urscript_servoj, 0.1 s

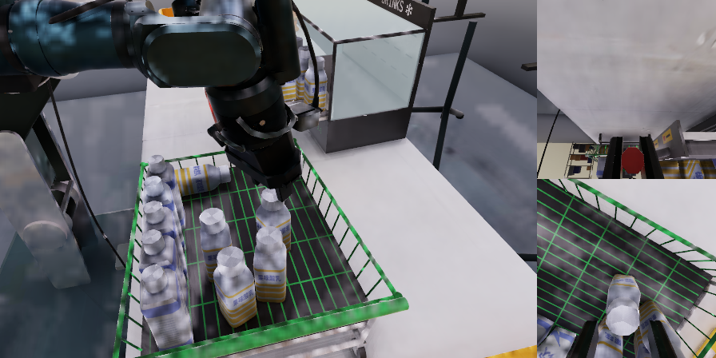R joints 3 -72 -27 -90 -83 79 -130, 279 -536 216, 18 10 -98, 50 -86 1, 46. L joints -1 56 -5 -124 77 67 -26, 204 201 130, 3 -57 -82, 100 6 0, 15. Camera 195 -957 575, 15 76 -63, 98 -21 -3
servoj([0.0521, -1.2633, -0.4630, -1.5744, -1.4451, 1.3865, -2.2663]) # right
rq_move(9) # right
servoj([-0.0105, 0.9755, -0.0879, -2.1658, 1.3409, 1.1670, -0.4529]) # left
rq_move(176) # left

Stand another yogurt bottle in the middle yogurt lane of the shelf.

servoj([-0.0044, -1.2333, -0.3752, -1.5322, -1.4091, 1.3406, -2.2831]) # right
rq_move(5) # right
rq_move(255) # left
